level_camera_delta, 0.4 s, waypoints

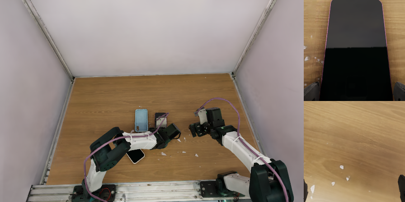R 233 865 432, -23 81 54, 93 2 37, 87. L 36 928 434, 3 74 68, 100 -3 0, 71. Camera 952, -1 82 57, 100 2 0

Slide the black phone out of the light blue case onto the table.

R500491507506500500501 L493506504505496506460
